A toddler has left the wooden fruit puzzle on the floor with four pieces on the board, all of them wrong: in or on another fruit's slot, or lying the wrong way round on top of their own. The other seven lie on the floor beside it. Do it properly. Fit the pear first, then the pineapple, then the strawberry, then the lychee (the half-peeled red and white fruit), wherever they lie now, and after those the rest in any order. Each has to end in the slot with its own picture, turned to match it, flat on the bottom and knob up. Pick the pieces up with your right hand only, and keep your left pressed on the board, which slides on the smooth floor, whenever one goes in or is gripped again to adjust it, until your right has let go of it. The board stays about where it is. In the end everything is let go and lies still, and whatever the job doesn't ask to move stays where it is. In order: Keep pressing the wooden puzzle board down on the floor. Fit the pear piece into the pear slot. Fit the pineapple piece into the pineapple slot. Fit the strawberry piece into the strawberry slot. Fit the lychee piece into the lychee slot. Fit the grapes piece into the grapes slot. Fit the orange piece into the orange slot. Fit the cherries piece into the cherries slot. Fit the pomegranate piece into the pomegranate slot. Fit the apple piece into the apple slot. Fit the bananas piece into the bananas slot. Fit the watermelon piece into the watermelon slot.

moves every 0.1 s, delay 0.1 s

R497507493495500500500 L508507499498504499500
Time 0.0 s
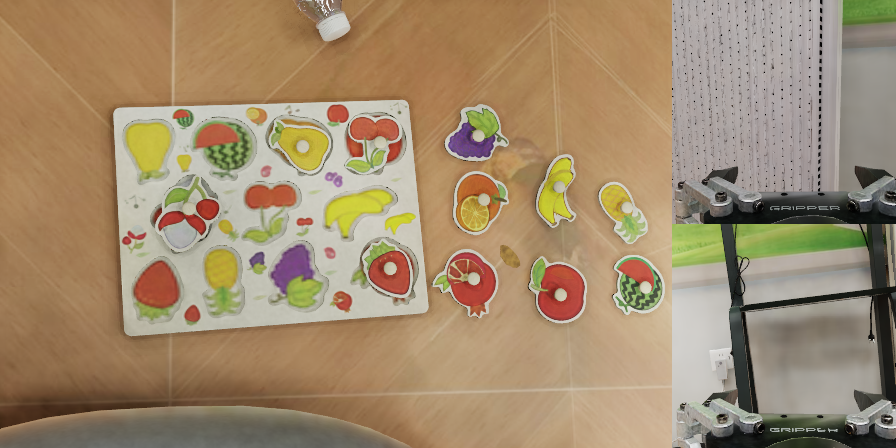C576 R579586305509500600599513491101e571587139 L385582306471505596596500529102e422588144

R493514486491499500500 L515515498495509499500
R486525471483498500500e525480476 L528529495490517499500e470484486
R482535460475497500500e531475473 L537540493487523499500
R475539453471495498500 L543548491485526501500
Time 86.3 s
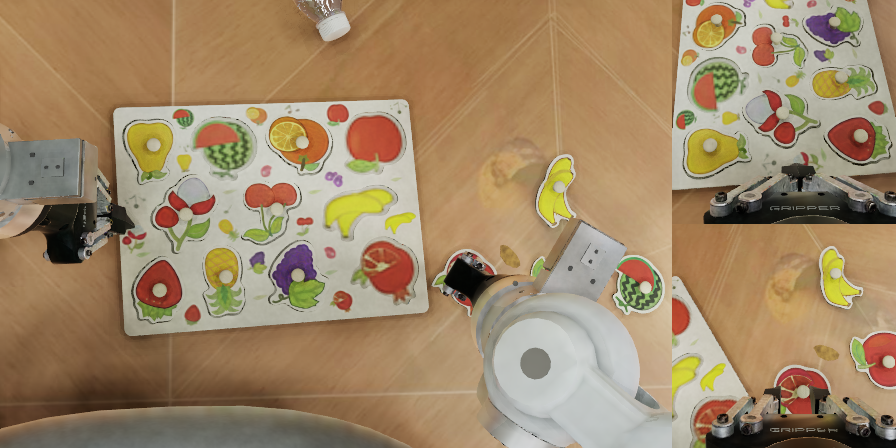C576 R570701272516594530588501452025e604580189 L487706281543590501502500400000e422579220

R505502498
R502500499
R502500499
R502500499
hold
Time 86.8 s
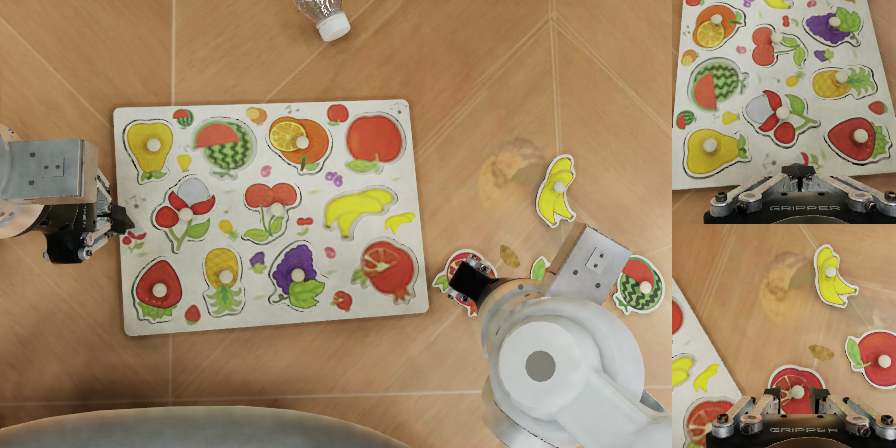C576 R571701271516594530587501451025e604580188 L487706281543590501502500400000e422579220

hold
hold
R500504500
R500508500
R500510499
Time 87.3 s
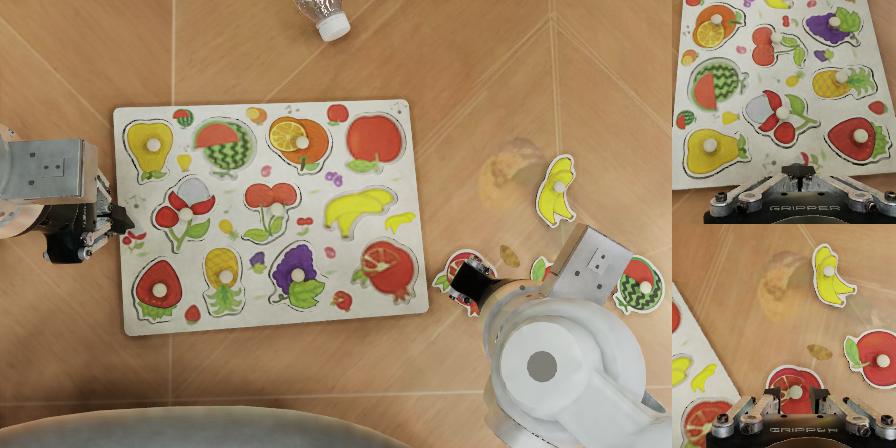C576 R571702271516594530587501451025e604580188 L487706281543590501502500400000e422579220

R499510500
R498507500
R498505501
R498502501
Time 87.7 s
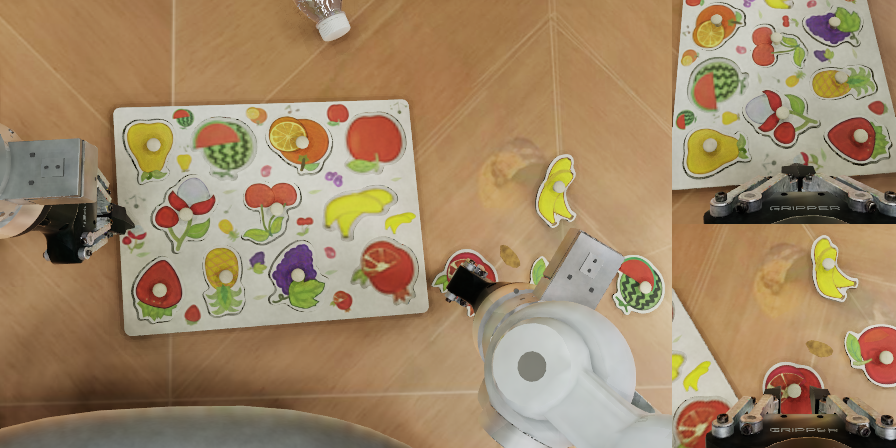C576 R571706271516594530587501451025e603581189 L487706281543590501502500400000e422579220

hold
hold
hold
R499500501500500500483
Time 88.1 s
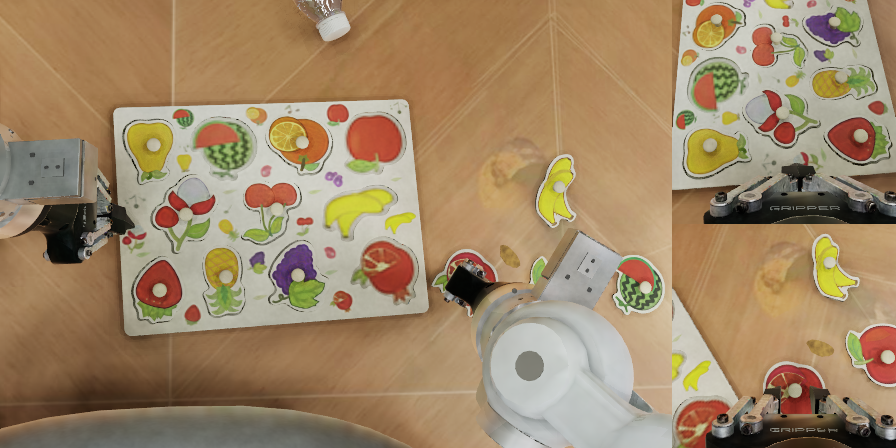C576 R571706271516594530587501451025e602581189 L487706281543590501502500400000e422579220

R499500500500500500483
R500501500500500500488
hold
hold
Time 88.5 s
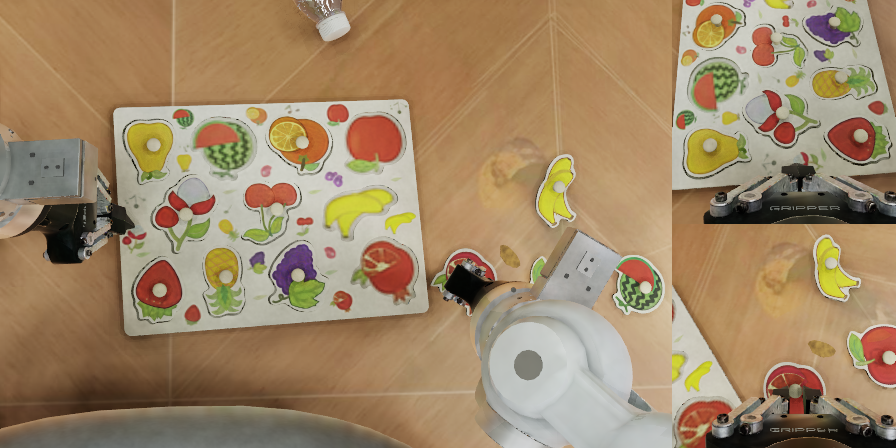C576 R571706271516594530587501451012e603581189 L487706281543590501502500400000e422579220

hold
R500494499500500500506 L499501500
R500487499 L499502499
R491480501499497501500 L498502498
R483477503498494501500 L498503498
R469483506496490503500 L498503498
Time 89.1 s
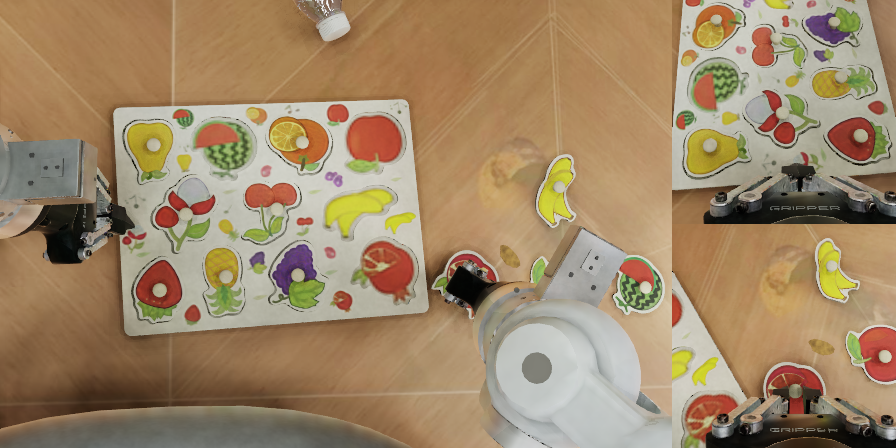C576 R569701270515595529588500453012e604580189 L487706281543590501502501400000e422579220

R459491507494487504500 L498503498
R459500507494487503500 L498503498
R462506507495489502500 L498503498
R476510505496493501500 L498503498
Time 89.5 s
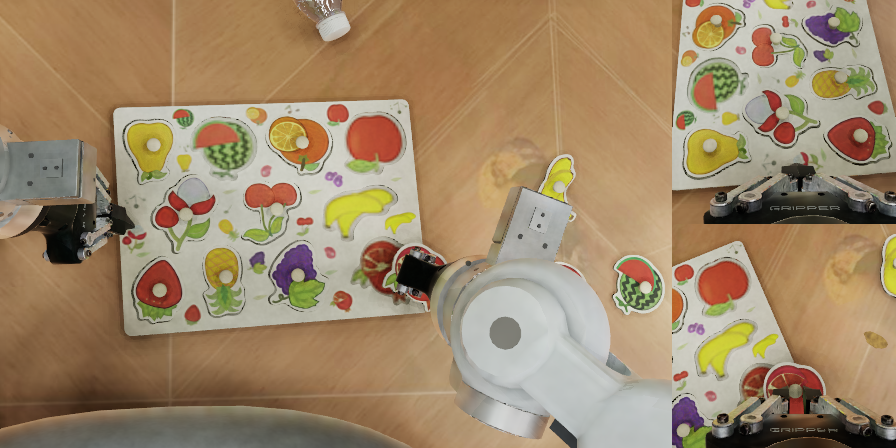C576 R555699272507597523595501469012e601580194 L487706281543590501501501400000e422579220

R486510504498496501500 L498503498
R496506502 L498503498
R499502500 L498503498
L498503498
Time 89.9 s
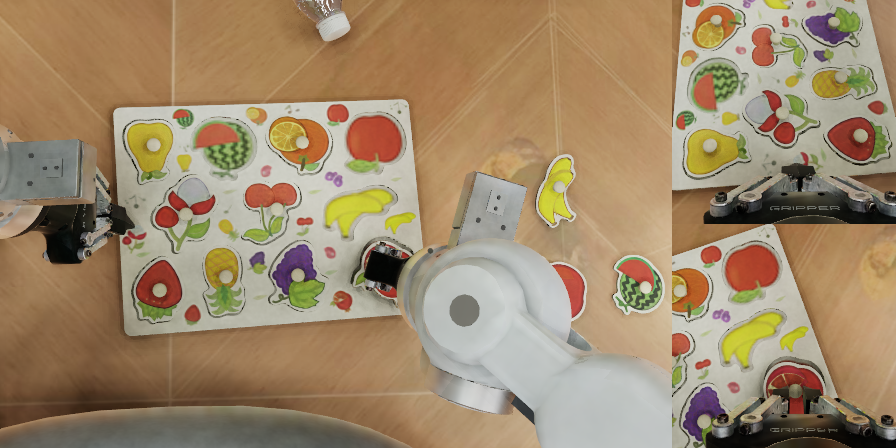C576 R549702273505598520596501474012e597582198 L487706281543590501501501400000e422579220

L498503498
L498503498
L498503498
L498503498
L498503498
L498503498
L498503498
L498503498
L498503498
L498503498
R500501501 L498503498
R501502502 L498503497
R501504501 L498503497
R501505500 L498503497
R501505501 L498503497
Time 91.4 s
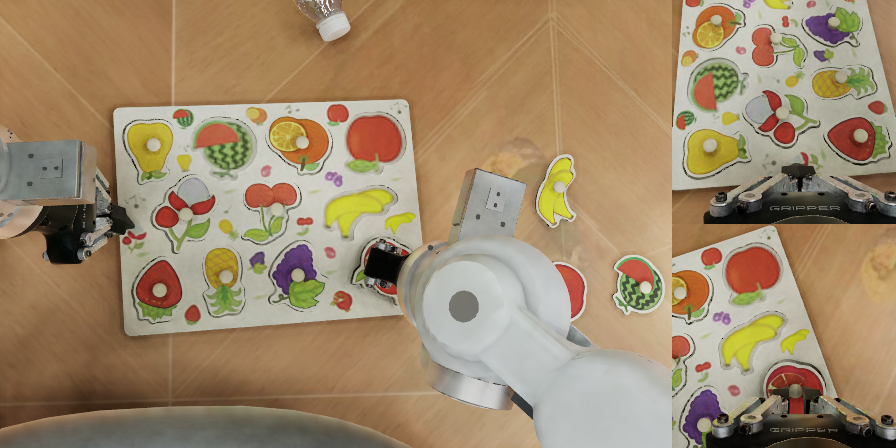C576 R549703273505598521596501474012e597582199 L487706281543590501501501400000e422579220

R502503502 L498503497
R502502502 L498503497
R501503501e501497507 L498503497
R500502500e501497507 L498503497
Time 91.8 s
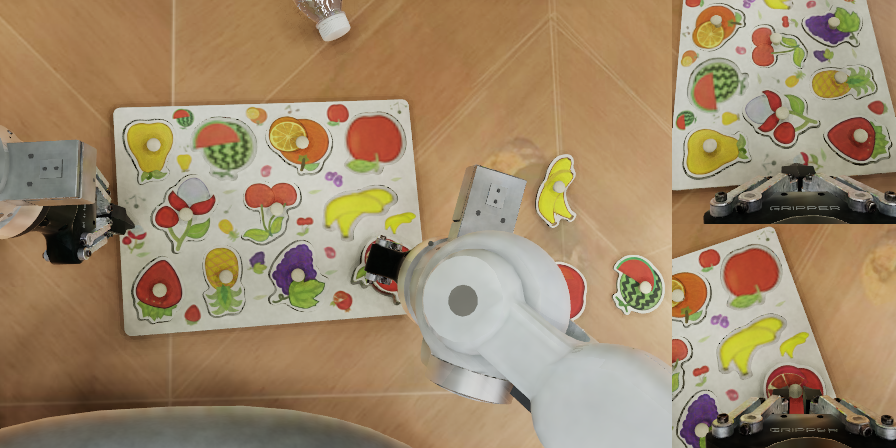C576 R550704274504598520596501474012e596582200 L487706281543590501501501400000e422579220

L498503497
L498503497
L498503497
L498503497
L498503497
L498503497
L498503497
L498503497
L498503497
L498503497
L498503497
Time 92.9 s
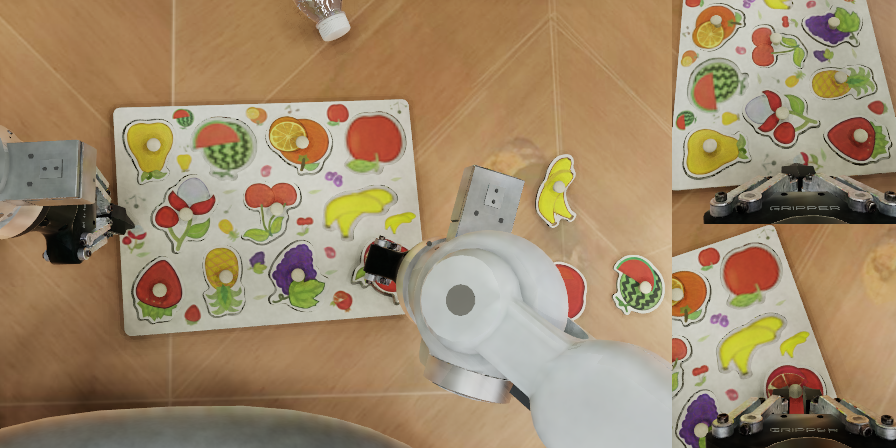C576 R550704274505598520596501474012e597582201 L487706281543590501501501400000e422579220

L498503497
R500500500500500500514 L498503497
R500500500500500500514 L498503497
R500501499500500500511 L498503497
L498503497
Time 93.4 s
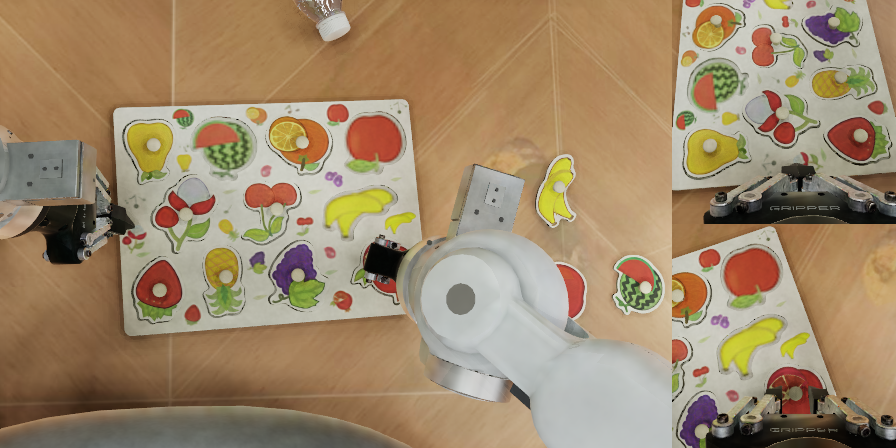C576 R550704275505598521596501474024e597582201 L487706281543590501501501400000e422579220

L498503497
L498503497
L498503497
R500496499 L498503497
R500492499 L498503497
R510488498499503500500 L498502497
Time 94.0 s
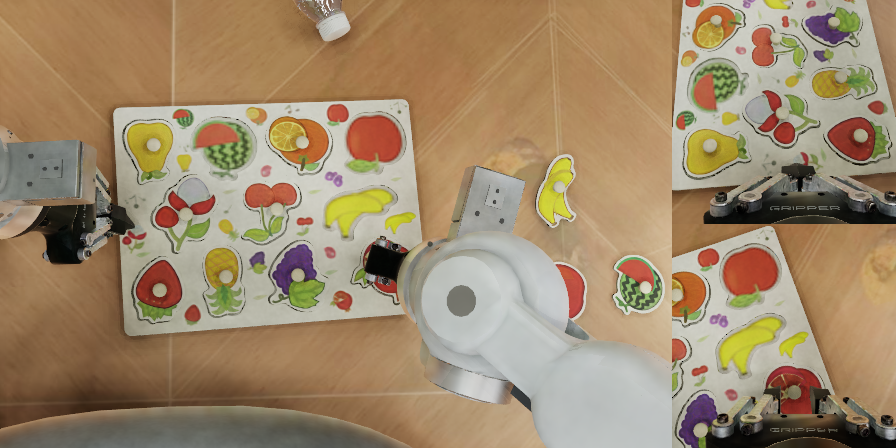C576 R550703274505598521596501474025e597581200 L487706281543590501501501400000e422579220

R522486497499506500500 L499501498
R545490494499512500500 L499501499
R561494491499516501500 L500500500
R572498488499518500500
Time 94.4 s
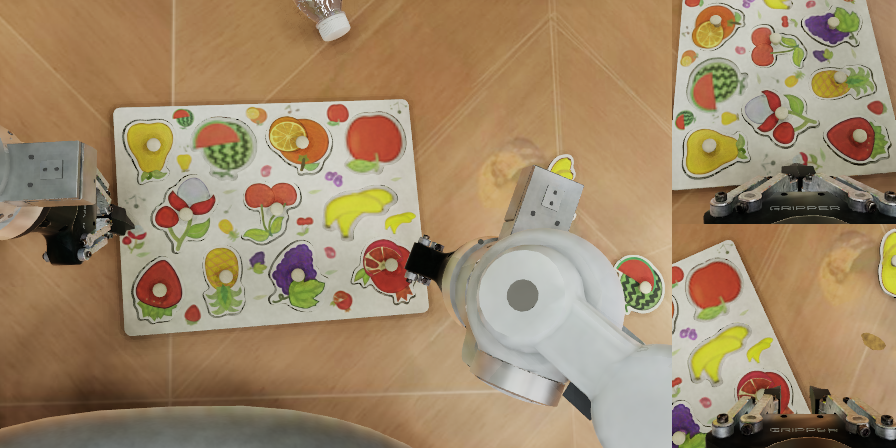C576 R561699272506598518593501462025e603578197 L487706280543590501502501400000e422579220

R573499489499519500500
R562503490499516500500
R555505492499513499500
R533506494499509500500e502500490
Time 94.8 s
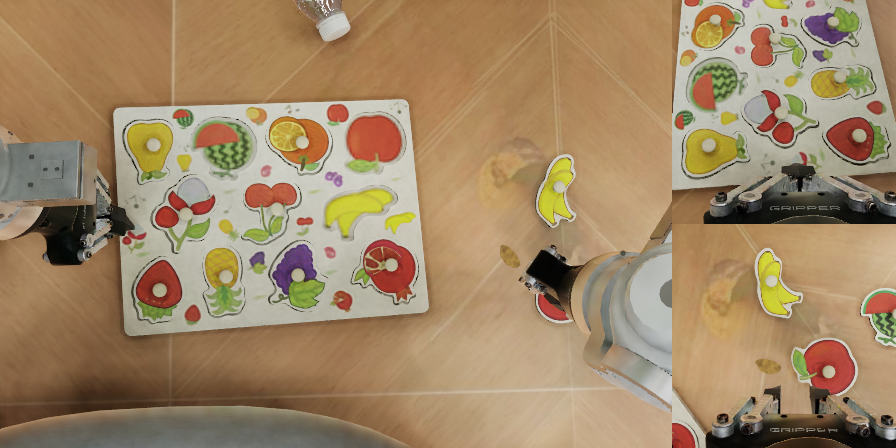C576 R587700268510598515581501442025e612573191 L487706280543590501502500400000e422579220

R520506497500505500500e498503493
R505504499
R500502499
hold
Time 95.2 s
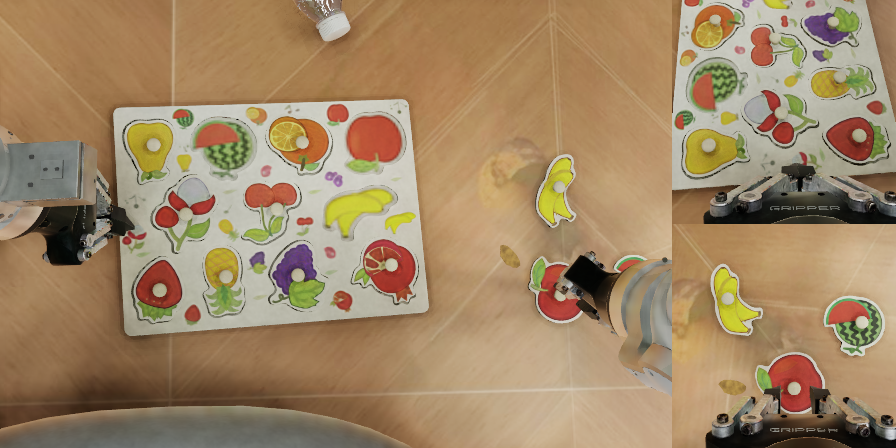C576 R595702267511598514577500437025e612573188 L487706280543590501502500400000e422579220

hold
hold
hold
R500504500
R501508500
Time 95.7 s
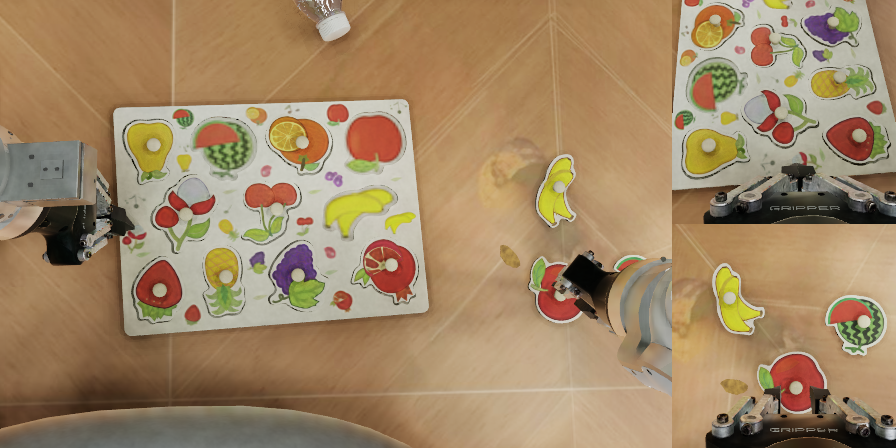C576 R594702267511598514577501437025e612573188 L487706280543590501502500400000e422579220

R501509500
R500509500
R499507500
R500505500
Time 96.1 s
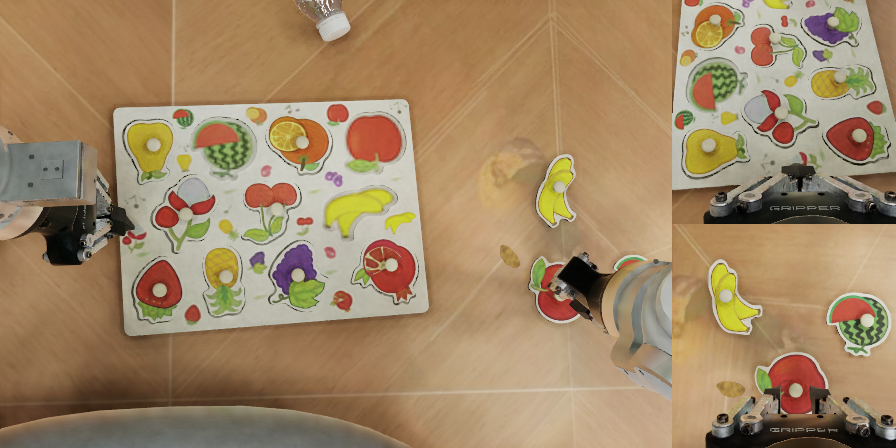C576 R594706267511598514577501437025e610575189 L487706280543590501502500400000e422579220

hold
hold
hold
hold
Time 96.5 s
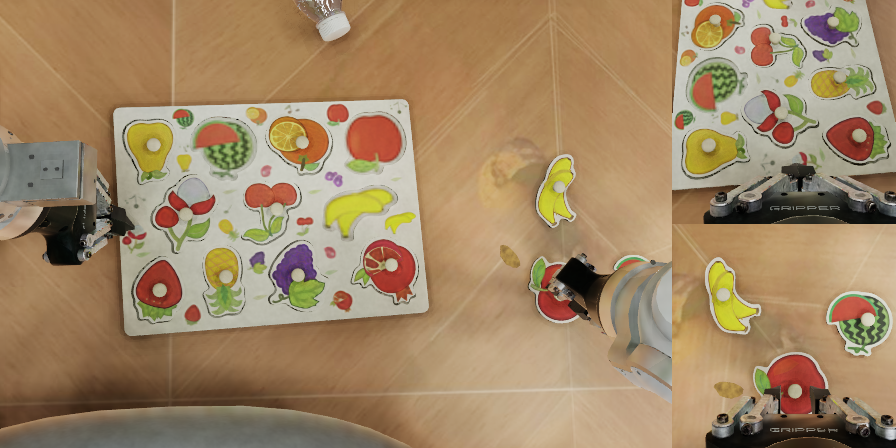C576 R595706267511598514577501437025e610575189 L487706280543590501502500400000e422579220

R499500500500500500483
R499500500500500500483
R500500500500500500488
hold
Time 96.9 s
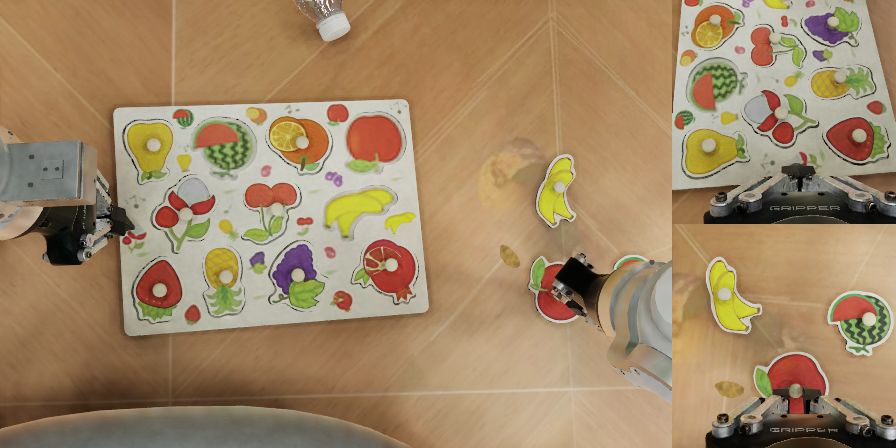C576 R594706267511598514577501437012e610575189 L487706280543590501502500400000e422579220

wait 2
R500493500500500500505 L499501499
R500486500 L499502499
R495480505501494500500 L498503498
R489478510501487499500 L498503498
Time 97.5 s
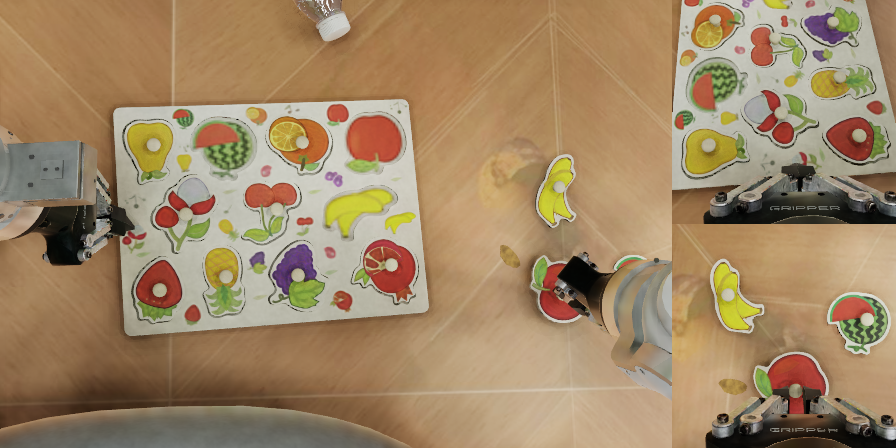C576 R594702267510598514579501439012e612573190 L487706280543590501502500400000e422579220

R477484519502474499500 L498503498
R468490528503465499500 L498503498
R463496531503461499500 L498503498
R462498533503459500500 L498503498
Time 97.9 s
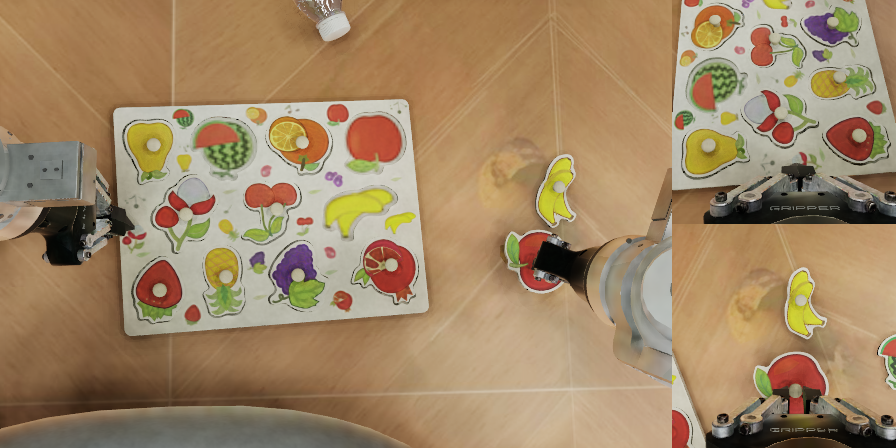C576 R584698275505598520596501473012e613570195 L487706280543590501501501400000e422579220

R461500532503458500500 L498503498
R464500533503458499500e491485548 L498503498
R463500532502459500500e486483553 L498503498
R465499535503458500500 L498503498
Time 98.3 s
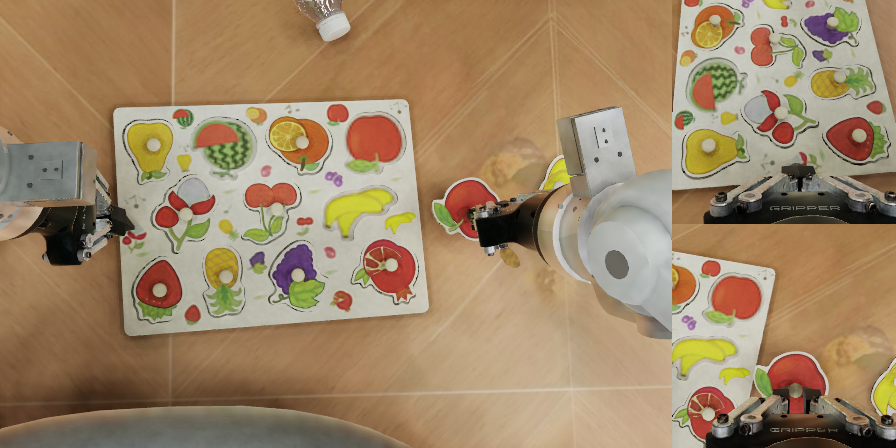C576 R567698287490597523594502533012e609567210 L487706280543590501501501400000e422579220

R467499535503459500500 L498503498
R468499533503461501500 L498503498
R474500529502467501500 L498503498
R481502525502473500500 L498503498
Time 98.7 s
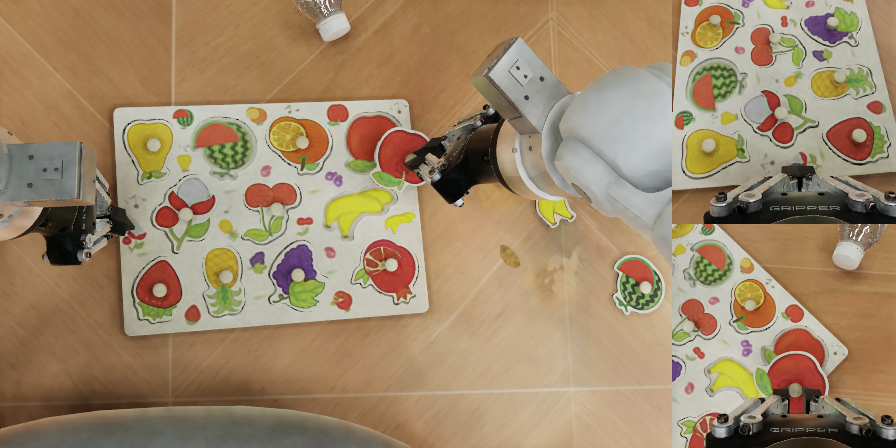C576 R551697299475595517560502580012e599563228 L487706280543590501501501400000e422579220

R490507517501484499500 L498503498
R496511510501492499500 L498503498
R500513504500497499500 L498503498
R501513500 L498503498
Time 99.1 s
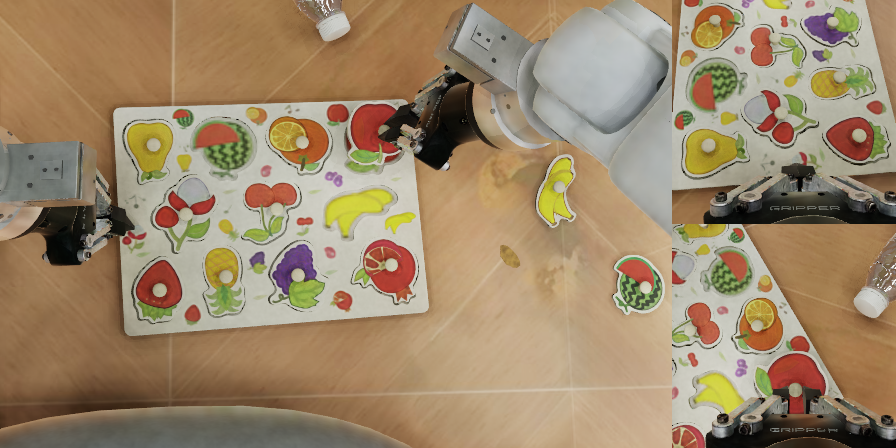C576 R546700305472595513542500591012e587563236 L487706280543590501501501400000e422579220

R501508499 L498503498
R502504498 L498503498
R501501499 L498503498
R500501498 L498503498
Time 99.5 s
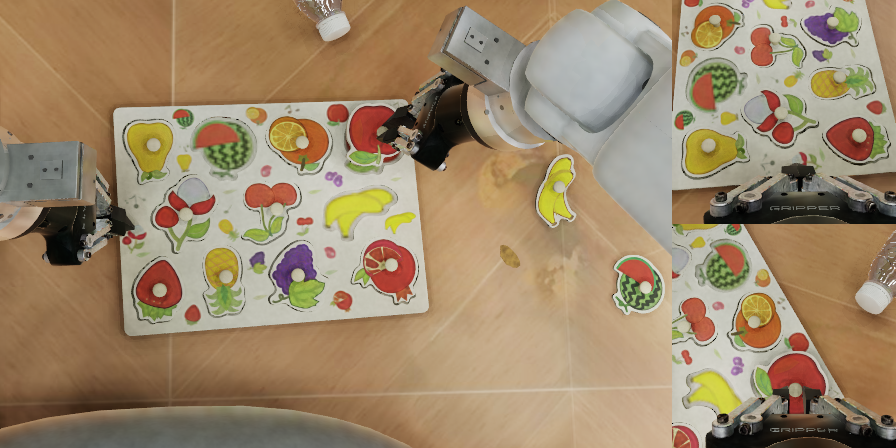C576 R547702305472595512542500591012e584565237 L487706280543590501501501400000e422579220

L498503498
L498503498
L498503498
L498503498
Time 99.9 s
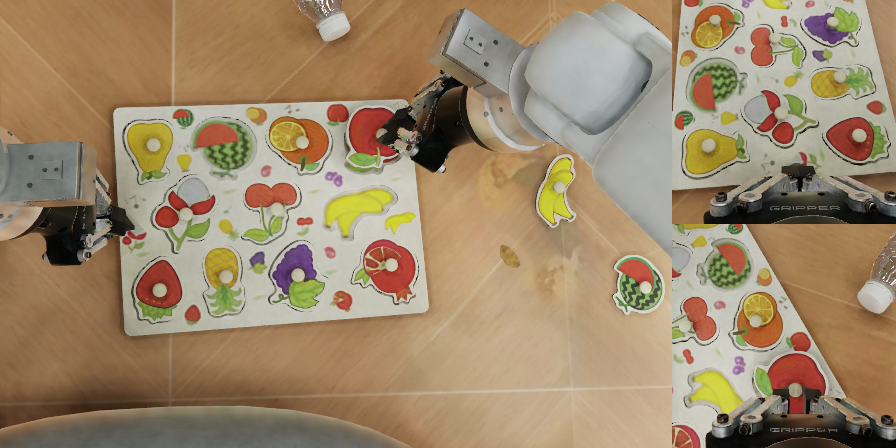C576 R547702305472595512542501591012e584565237 L487706280543590501501501400000e422579220

L498503498
L498503498
L498503498
L498503498
L498503498
R500501499 L498503498
R499503498 L498503497
R499504499 L498503497
R499505500 L498503497
R500503500 L498503497
R502502498 L498503497
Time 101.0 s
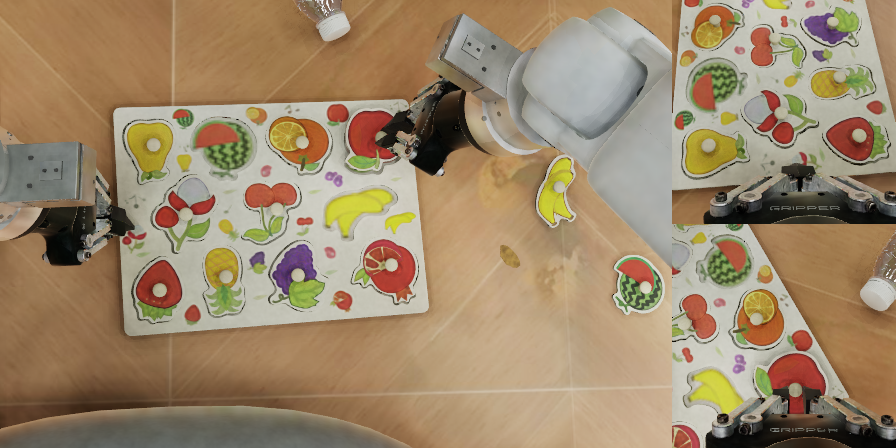C576 R547704305472595512542501591012e583566236 L487706280543590501501501400000e422579220

R502502499 L498503497
R502502499 L498503497
L498503497
L498503497
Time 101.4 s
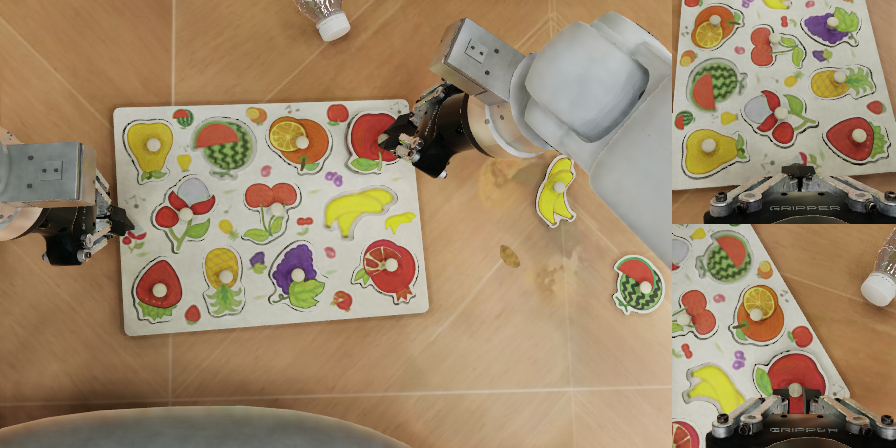C576 R547704304472595512542501591012e583566236 L487706280543590501501501400000e422579220

L498503497
L498503497
L498503497
L498503497
L498503497
L498503497
L498503497
L498503497
L498503497
L498503497
L498503497
R500500500500499500514 L498503497
R500500500500499500514 L498503497
R501500501500500500511 L498503497
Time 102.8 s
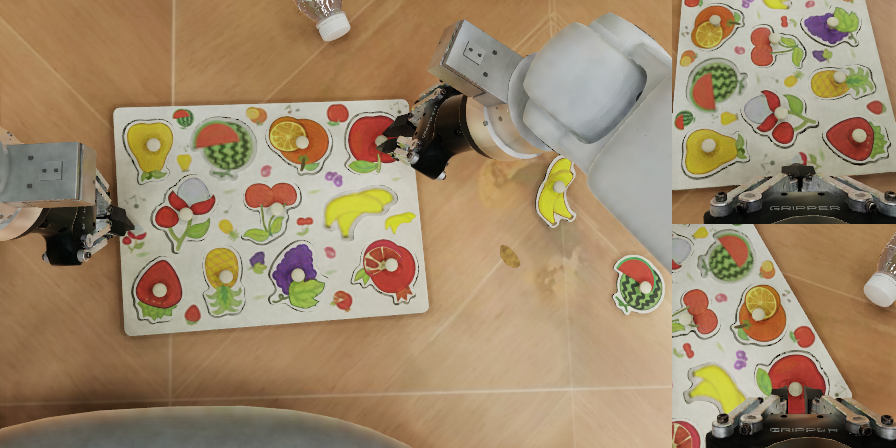C576 R547705304472595512541501591018e582567236 L487706280543590501501501400000e422579220

R501499502 L498503497
R500499502 L498503497
L498503497
L498503497
R500495501 L498503497
R500490501 L498503497
